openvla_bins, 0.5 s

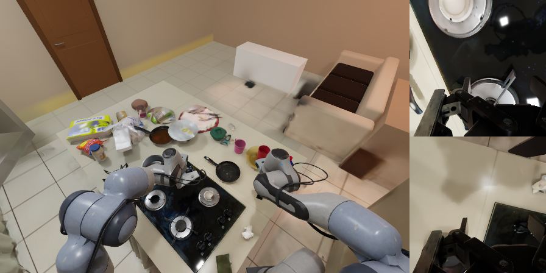R 309 302 993, 0 68 74, -45 66 -61, 88. L -114 282 1141, 17 59 79, -84 50 -19, 88. Camera 1139, 0 -68 -73

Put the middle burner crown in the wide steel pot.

128 128 128 128 128 128 254 210 162 113 120 142 177 254
